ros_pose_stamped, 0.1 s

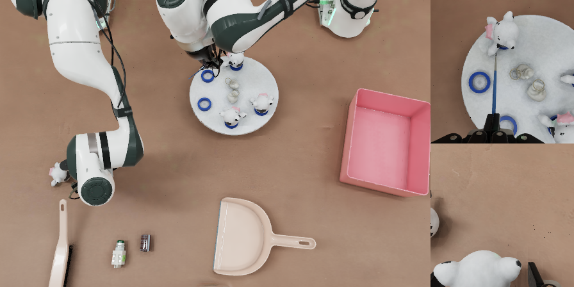R 611 -398 32, -36 -39 -85, -59 80 -12, 84. L 337 -13 250, -19 14 -97, 60 80 -1, 3. Camera 871 32 1047, -34 -2 -94, 0 100 -2
right_pose: {position: {x: 0.6112, y: -0.3978, z: 0.0322}, orientation: {x: 0.286, y: -0.918, z: 0.139, w: 0.237}}
right_gripper: {position: 0.0838}
left_pose: {position: {x: 0.3373, y: -0.0125, z: 0.2500}, orientation: {x: -0.313, y: -0.942, z: -0.034, w: 0.113}}
left_gripper: {position: 0.0034}

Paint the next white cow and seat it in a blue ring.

right_pose: {position: {x: 0.6162, y: -0.3963, z: 0.0305}, orientation: {x: 0.290, y: -0.919, z: 0.139, w: 0.228}}
right_gripper: {position: 0.0802}
left_pose: {position: {x: 0.3684, y: -0.0027, z: 0.2623}, orientation: {x: -0.193, y: -0.972, z: -0.026, w: 0.132}}
left_gripper: {position: 0.0000}
